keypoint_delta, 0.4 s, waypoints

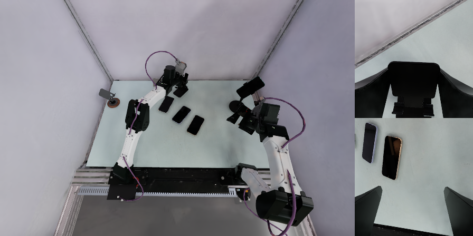R 297 671 369, -22 68 70, 82 51 -24, 86. L 27 712 737, 56 32 76, 80 2 -60, 64. Camera 856, -2 86 51, 100 2 0

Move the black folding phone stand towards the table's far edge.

R500500500 L505541515452488550472492502
